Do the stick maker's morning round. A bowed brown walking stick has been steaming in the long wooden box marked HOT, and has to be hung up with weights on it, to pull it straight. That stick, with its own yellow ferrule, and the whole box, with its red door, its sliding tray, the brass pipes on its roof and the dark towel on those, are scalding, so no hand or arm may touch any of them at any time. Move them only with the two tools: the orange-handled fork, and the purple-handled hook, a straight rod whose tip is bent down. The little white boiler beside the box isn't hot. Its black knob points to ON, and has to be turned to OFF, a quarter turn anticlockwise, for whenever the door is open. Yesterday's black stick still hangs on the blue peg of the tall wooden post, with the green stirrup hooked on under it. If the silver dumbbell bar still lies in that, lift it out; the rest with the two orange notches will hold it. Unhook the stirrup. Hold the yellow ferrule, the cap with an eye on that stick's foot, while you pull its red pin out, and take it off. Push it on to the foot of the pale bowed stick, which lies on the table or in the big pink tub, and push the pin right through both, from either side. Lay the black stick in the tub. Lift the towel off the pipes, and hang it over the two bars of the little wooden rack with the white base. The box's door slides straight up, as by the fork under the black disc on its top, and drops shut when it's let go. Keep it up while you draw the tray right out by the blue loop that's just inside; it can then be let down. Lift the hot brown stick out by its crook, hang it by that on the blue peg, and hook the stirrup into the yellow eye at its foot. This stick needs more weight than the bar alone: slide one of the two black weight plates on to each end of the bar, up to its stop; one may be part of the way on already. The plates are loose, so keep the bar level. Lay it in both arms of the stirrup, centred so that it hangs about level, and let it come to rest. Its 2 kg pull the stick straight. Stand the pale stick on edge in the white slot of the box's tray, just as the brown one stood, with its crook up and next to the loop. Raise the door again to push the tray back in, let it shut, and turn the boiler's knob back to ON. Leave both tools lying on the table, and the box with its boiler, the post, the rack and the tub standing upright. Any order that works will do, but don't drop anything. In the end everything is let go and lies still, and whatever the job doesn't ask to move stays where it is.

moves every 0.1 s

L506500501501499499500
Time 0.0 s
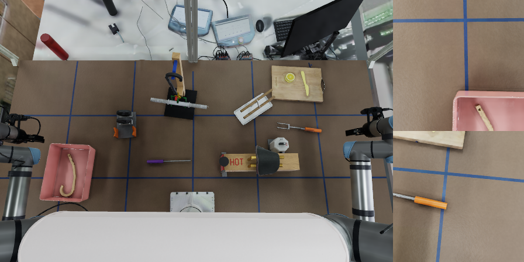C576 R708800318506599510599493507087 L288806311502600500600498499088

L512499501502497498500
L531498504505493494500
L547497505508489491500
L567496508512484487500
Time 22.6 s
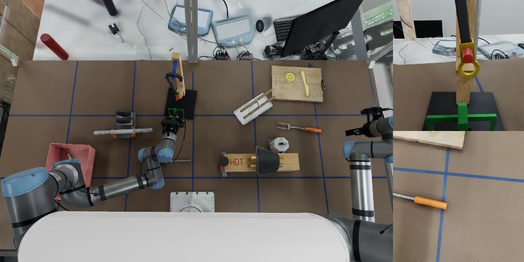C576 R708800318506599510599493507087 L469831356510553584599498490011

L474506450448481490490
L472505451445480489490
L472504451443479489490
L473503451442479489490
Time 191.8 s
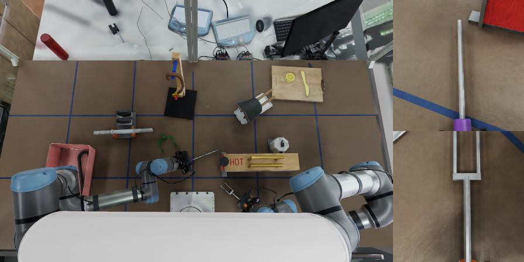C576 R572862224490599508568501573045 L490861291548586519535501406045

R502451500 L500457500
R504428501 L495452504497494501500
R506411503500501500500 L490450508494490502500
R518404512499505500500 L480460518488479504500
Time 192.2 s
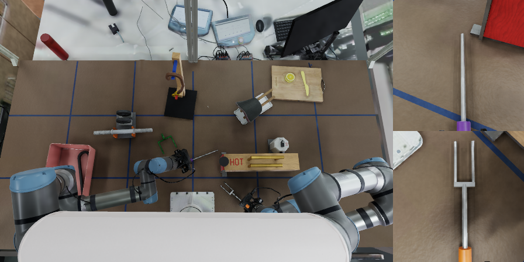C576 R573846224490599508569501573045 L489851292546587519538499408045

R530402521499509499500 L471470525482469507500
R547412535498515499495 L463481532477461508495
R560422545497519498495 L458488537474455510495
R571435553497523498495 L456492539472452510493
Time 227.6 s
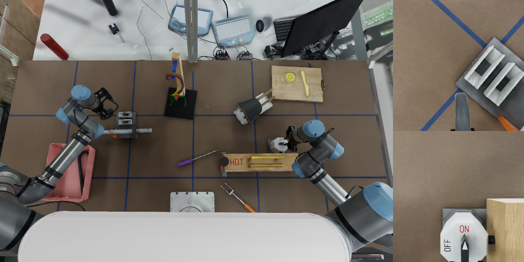C576 R626822311498600500500500400030 L364836360500600500568500426017

L444501487500451500490
L444501487500451500490
L444502487500450500490
L446503482500452500490
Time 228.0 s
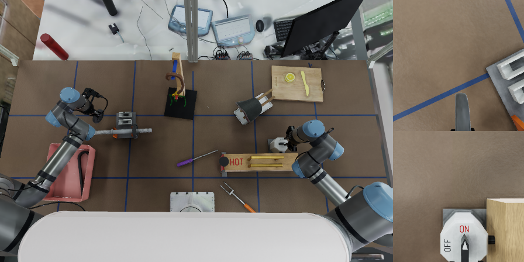C576 R626822311498600500500500400030 L349836357500600500593500464017

L449505478500454500490
L460508466500462500490
L470512456501470500490
L485514445501480500490
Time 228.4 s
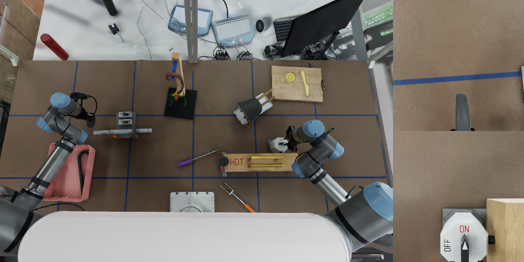C576 R626822311498600500500500400030 L339838350500600500600500497017

L496517437501488500490
L502515444500494500490
L504513453500497500490
L504508468
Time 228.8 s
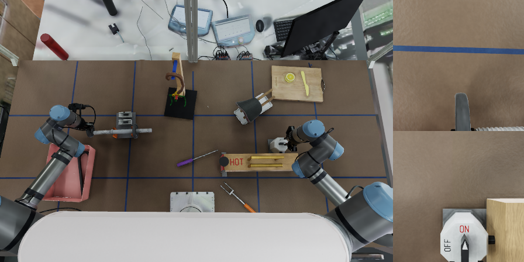C576 R626822311498600500500500400030 L338842336500600500600500504017

L503504481
L502502490
L501500495
L500500498
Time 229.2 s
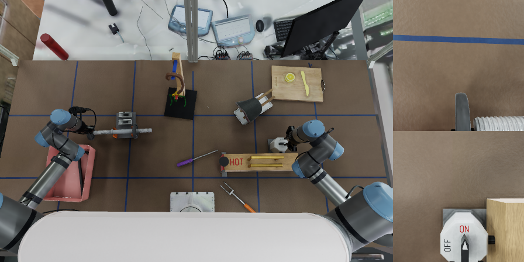C576 R626822311498600500500500400030 L339843333500600500600500504017

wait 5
L502500500
L503500501
L504500501
L505500501
L508500501
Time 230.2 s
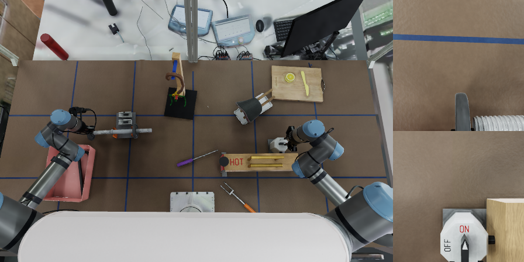C576 R626822311498600500500500400030 L339843333500600500600500504017

L510500501
L511500501
L512500501
L513500501
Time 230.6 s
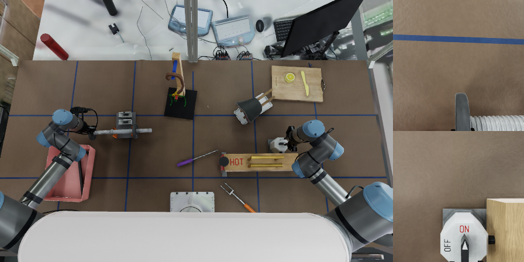C576 R626822311498600500500500400030 L342843333500600500600500504017

L513500501
L512500501
L510500501
L508500501
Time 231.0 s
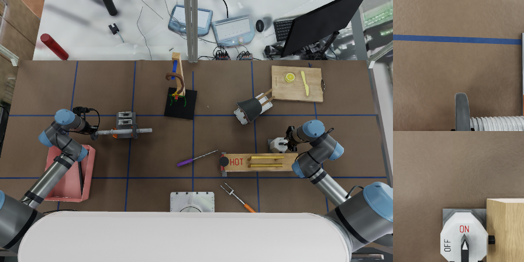C576 R626822311498600500500500400030 L344843333500600500600500504017

L505500501
L503500501
L502500501
hold
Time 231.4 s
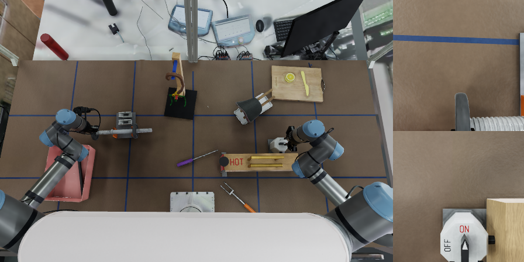C576 R626822311498600500500500400030 L346843333500600500600500504017

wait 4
L501501500
L503501501
L510501501
L517501501
L527501501
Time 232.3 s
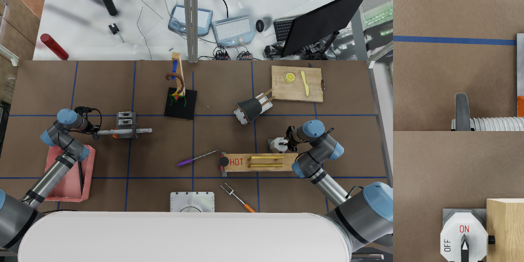C576 R626822311498600500500500400030 L348843333500600500600500504017

L535501502
L541501502
L545500502
L546500502
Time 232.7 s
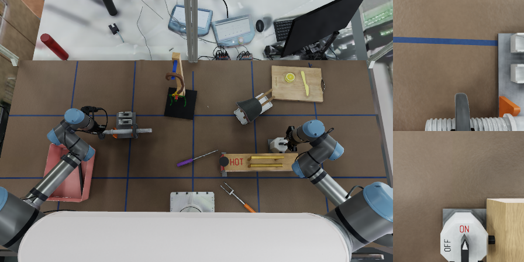C576 R626822311498600500500500400030 L355844334500600500600500504017

L546500502
L539500502
L532500501
L521500501
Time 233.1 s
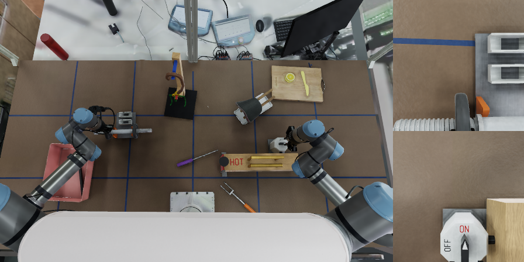C576 R626822311498600500500500400030 L366844334500600500600500504017

L513500500
L507500500500500499518
L503500500500500499518
L502500500500500500518
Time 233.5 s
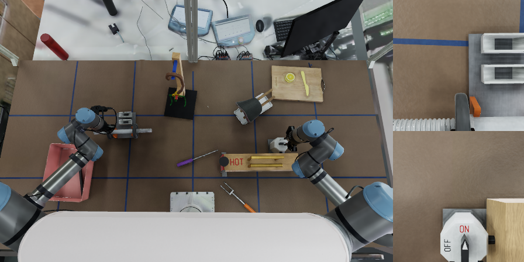C576 R626822311498600500500500400030 L369843334500600500600500504017

L501500500500500500518
L500500500500500500516
hold
hold
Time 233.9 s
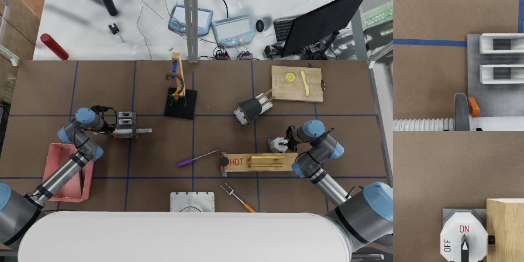C576 R626822311498600500500500400030 L369843334500600500600500504035

hold
L500494499
L500487499
L500473499501499500500
L500460499501498499500
L503460498505492496500
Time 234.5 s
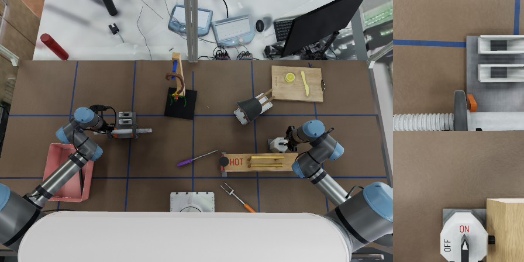C576 R626822311498600500500500400030 L369838334501600501600499505034

L506463496508486492500
L512477494514475487500
L516490492520466482500
L520501490524459479506
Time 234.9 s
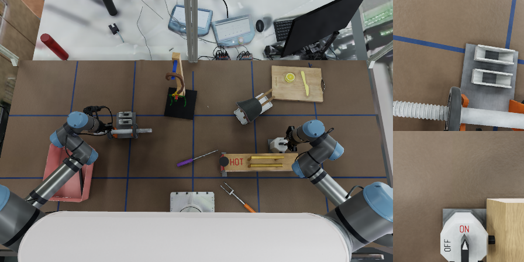C576 R626822311498600500500500400030 L372832333508599512597489522034

L523508488526455476506
L524511487528453474508
L525512487528452472508
L525512487529451472508
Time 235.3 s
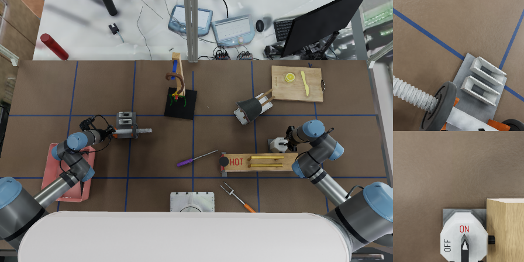C576 R626822311498600500500500400030 L377835330517590539578463551041

L524511487529451471505
L524511487530451471506
L523511486530451472505
L522511486529452473506
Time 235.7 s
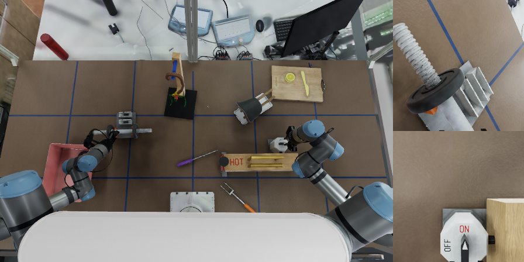C576 R626822311498600500500500400030 L383839328514574566541435564046

L520512485528453474500
L516510487524461478500
L515507489520470482500
L511504493514481488500
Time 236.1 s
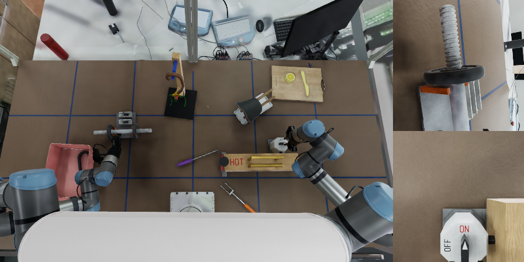C576 R626822311498600500500500400030 L387841325500557582505418557049

L507502496509489493500
L504501498505494496500
L502501499502497498500
hold
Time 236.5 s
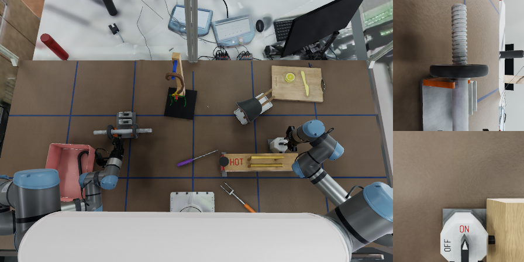C576 R626822311498600500500500400030 L388842324497553585498415553049

hold
hold
hold
hold
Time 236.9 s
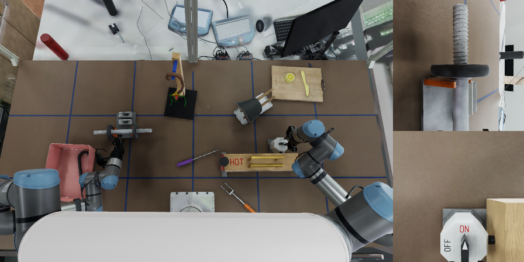C576 R626822311498600500500500400030 L388842324496552585497415552049

hold
L499504507
L499508513
L498516527
L498523538
L498524538
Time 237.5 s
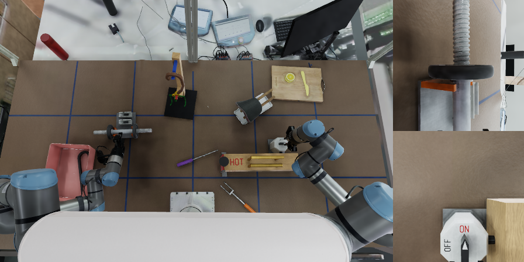C576 R626822311498600500500500400030 L388845329496553585497415552049

L498521535
L498515525
L499509516
L499505509
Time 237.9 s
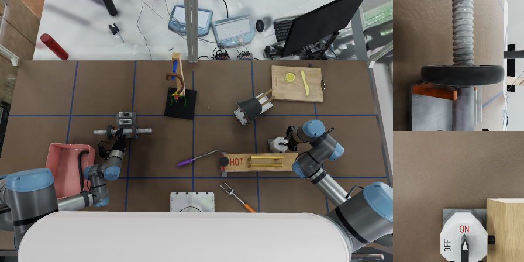C576 R626822311498600500500500400030 L388850336496553585497415552049

L500502505
L500500502500500500460
L500500501500500500460
L500499500500500500460
